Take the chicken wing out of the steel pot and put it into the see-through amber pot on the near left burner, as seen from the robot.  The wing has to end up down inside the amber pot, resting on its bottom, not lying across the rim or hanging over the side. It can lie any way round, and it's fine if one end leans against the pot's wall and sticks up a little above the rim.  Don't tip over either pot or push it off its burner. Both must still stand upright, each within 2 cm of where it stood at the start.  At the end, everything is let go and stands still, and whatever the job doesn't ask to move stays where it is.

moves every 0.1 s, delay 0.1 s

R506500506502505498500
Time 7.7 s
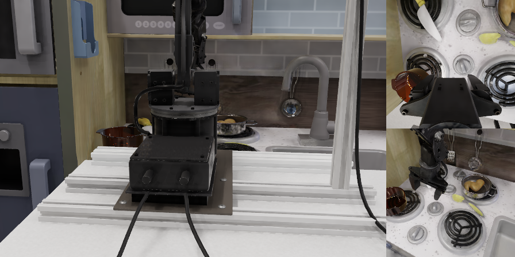C515 R492553467477597507403477502056

R515501511504510496500
R520500515504514496500
R521498518505517496500
R523498519506518495500
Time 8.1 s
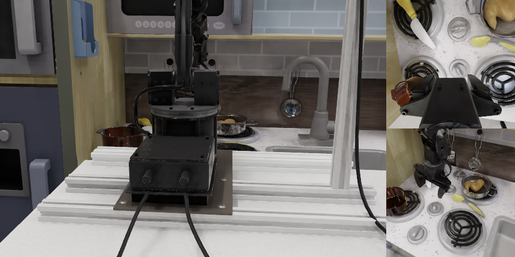C515 R495552471482597514403480515056

R522499518505517495500
R522499517505518495500
R522500517505518496500
R522499517505517496500
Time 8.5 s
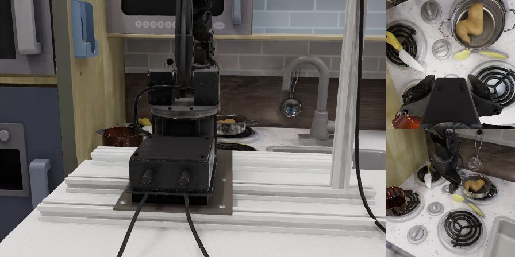C515 R503551478493597523409484538056

R522499517505517495500
R522499517506517495500
R522499517506517496500
R522500517505517496500
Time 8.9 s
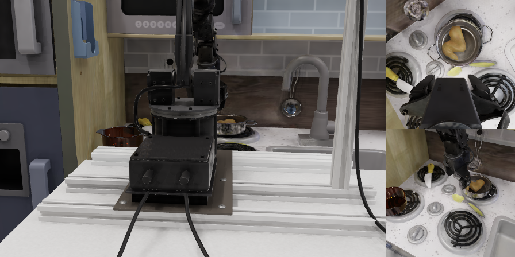C515 R510550485505595530420486559056

R522501517505517496500
R521502515504517496500
R519504511502515496500
R515505507500511497500
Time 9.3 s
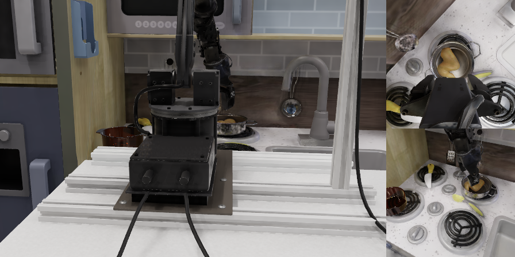C515 R517550491519593533436486576056

R511506505500507498500
R509507505501505499500
R508507505502504499500
R508507504502503499500
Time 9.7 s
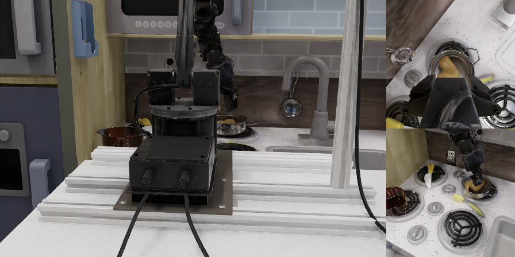C515 R519552494524592532444486582056

R508506505502503499500
R508506505502503499500
R507506504502503500500
R506504502
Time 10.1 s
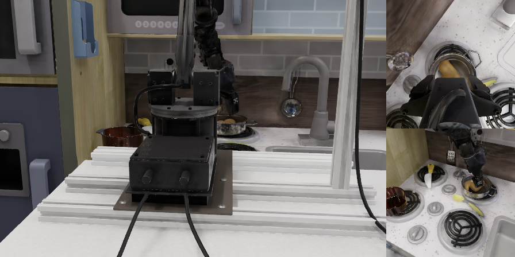C515 R520554495526591532447486583056

R505501501
R505500501
R505500501
R505500501
R505500500
R505500500
R504501500
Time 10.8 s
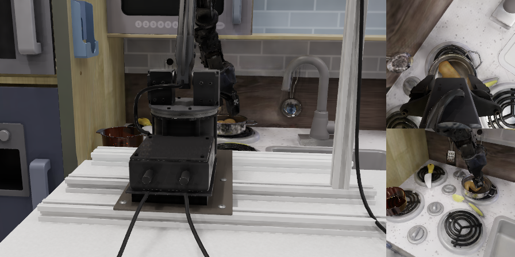C515 R521555496526591533448485584056

R504500501
R504500501
R503501501
R503501500
R503501500
R503500500
R503500500
R503501500
R503500500
R503500500
R503505499498501501500
R503510497495501502500
R504513497493501502500
R505515498493501502500
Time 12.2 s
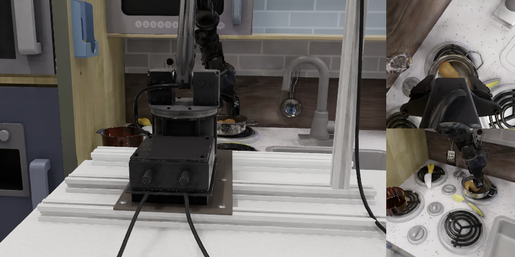C515 R521557496525592530448486584056

R504515499494500502500
R504513498494501502500
R503509498495501501500
R504507499496501501500
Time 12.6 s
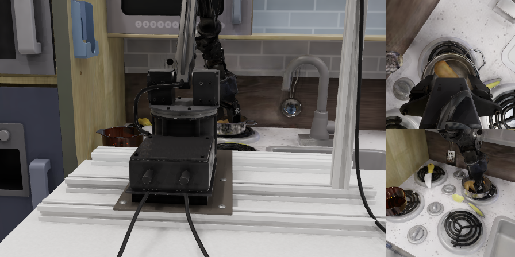C515 R521561496523594523448491585056

R503507499496501502500
R503508498496501501500
R503508498495501501500
R503508498495501501500
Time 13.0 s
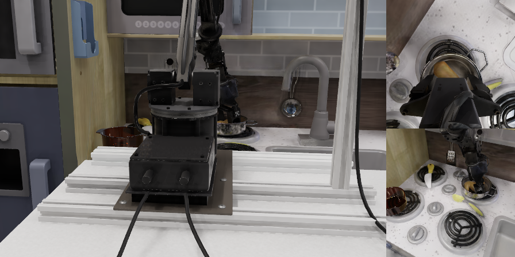C515 R521563497522596519449495586056

R503507499496501501500
R502504498
R502503498
R502502498
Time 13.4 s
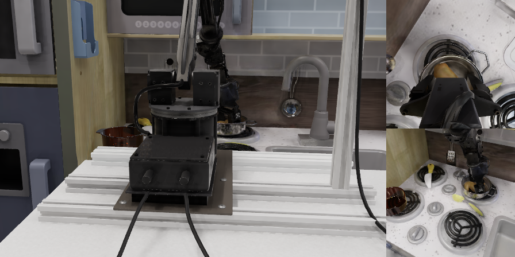C515 R522565497521596516450497586056

R502502498
R502502497
R502502497
R502502497
R502502498
R502502497
R502502497
R502502497
R502502498
R502502497
R502502497499500501494
R502502497499500501494
R502502498499500500488
R502502498499500500488
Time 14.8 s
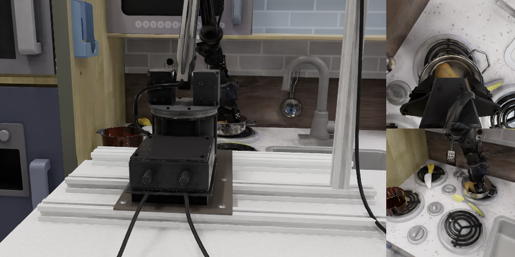C515 R522565497521597516449497586050

R502502497499501500488
R500500500500500500494
R500500500500500500494
R500501499500500500494
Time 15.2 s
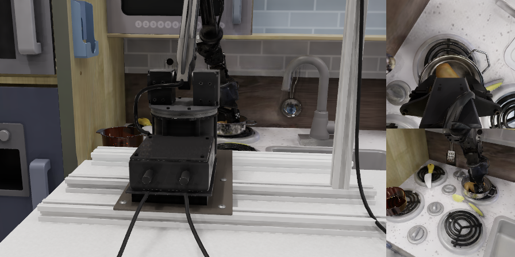C515 R522565497521597516449497586048

R501501499500500500504
R503495499503500499500
R504489498505500499500
R503484497508499499500
R502482495509499499500
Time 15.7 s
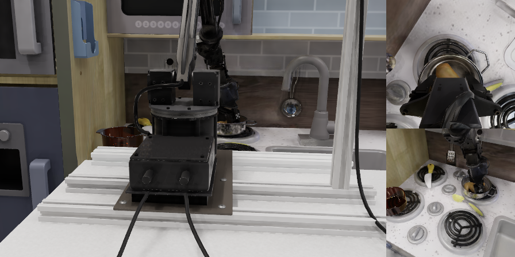C515 R522565496521596518449495586048

R502475495509500500500
R502472494509501501500
R491472488503500502500
R481474482497499503500
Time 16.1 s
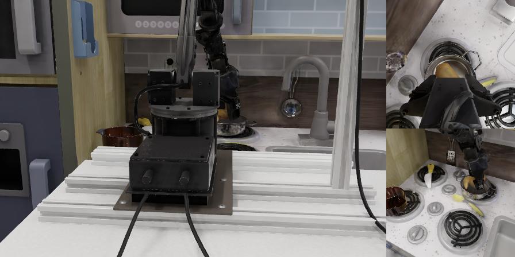C515 R521556494521594528449486585048

R473482479493497504500
R468488479492496504500
R468492479491496504500
R468494479492497505500
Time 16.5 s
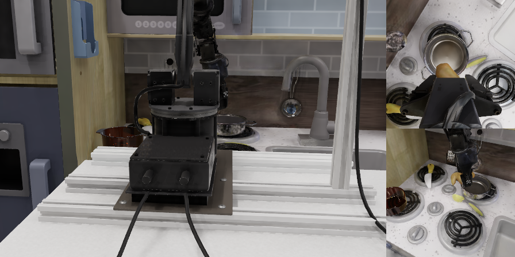C515 R512550486516597519449491585048

R467494479492498505500
R468495477491498505500
R477496484494498503500
R477496484494498503500
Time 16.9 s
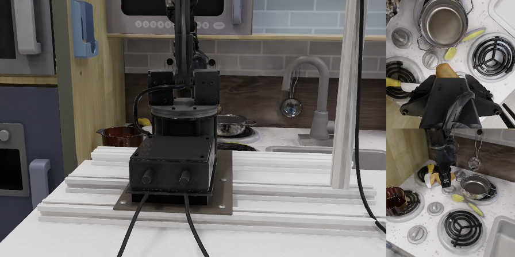C515 R500548478509599508446498584048

R472495480492498504500
R467495477491497505500
R476496484494498504500
R477497484494498503500
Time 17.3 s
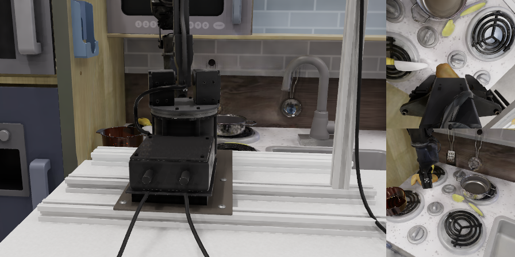C515 R490547471504600497444504583048

R473497479492498504500
R468497476491497505500
R480497484494498503500
R483501486495498502500
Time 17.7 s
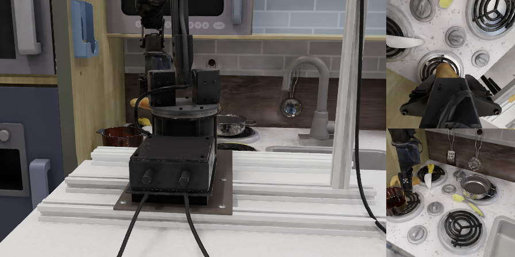C515 R480546464499599487442510581048

R482504484493499503500
R481504483492498503500
R485504486494498502500
R491503490496499501500
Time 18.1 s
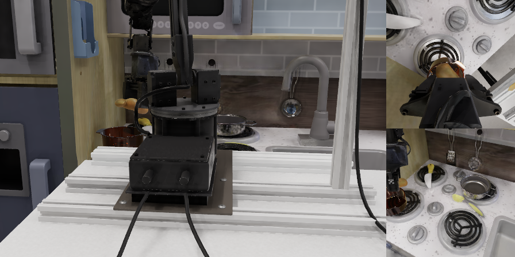C515 R473546460495598482441512580048

R494506492497499501500
R495508493497500501500
R495509495
R495508496
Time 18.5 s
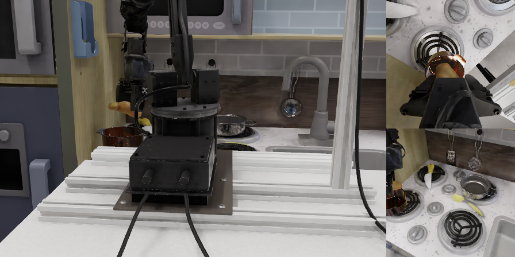C515 R470548458494597478440514579048

R495508496499499501500
R495508496
R496508497
R498505497
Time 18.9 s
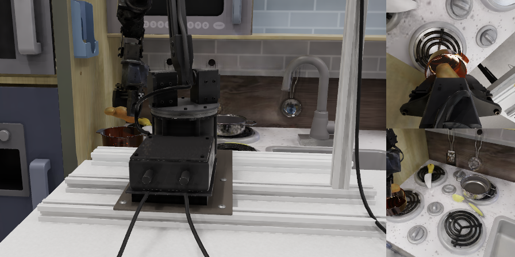C515 R469550457493597478440514578048

R499503497
R500502498
R499502498
R499502498
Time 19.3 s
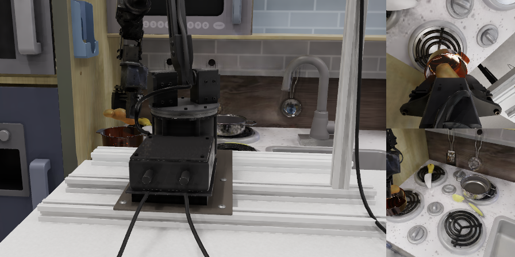C515 R468551457493597477439514578048

hold
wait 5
R502503502497501501500
R505505504495502501500
R505508505496502501500
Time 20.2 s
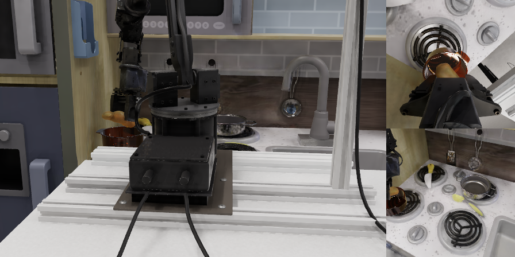C515 R468552456493596475440516578048

R503509506
R502509505
R502505504
R502503503
